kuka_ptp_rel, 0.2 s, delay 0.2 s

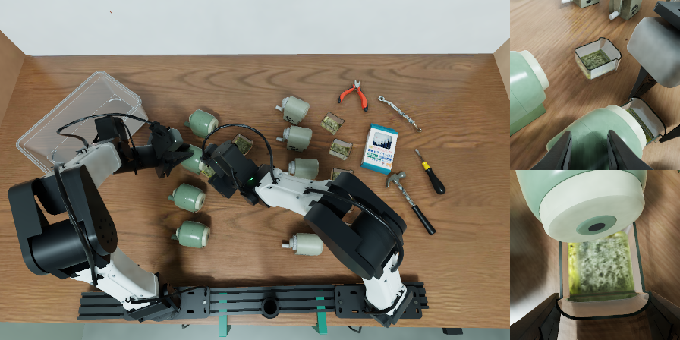R joints 49 124 71 0 -4 -3, 333 141 24, 36 51 -78, 80 -60 -2, 54. L joints 17 111 60 -28 59 75, 375 221 90, 37 -78 -51, -90 -44 1, 24. Camera 57 31 795, 35 1 -94, 0 -100 -1

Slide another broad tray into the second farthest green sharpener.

R: PTP_REL {A1 0.19, A2 0.33, A3 0.03, A4 -0.57, A5 -1.11, A6 -1.02}
R: GRIP(42.8)
L: GRIP(24.6)
